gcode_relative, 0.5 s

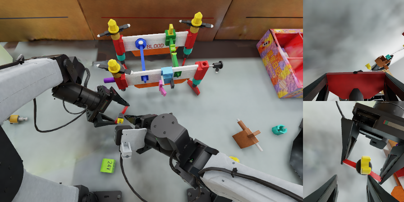R 220 77 102, 49 76 -42, 78 -16 60, 40. L 265 109 85, -12 -69 -71, 65 -60 47, 73. Camera 80 6 553, 43 -1 -90, -3 -100 0

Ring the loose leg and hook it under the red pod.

T1 G91 G1 X7.4 Y9.9 Z-5.5 A0.2 B0.0 C-0.1 S41.4
T2 G91 G1 X0.0 Y0.0 Z0.0 A0.2 B-0.1 C0.0 S32.8
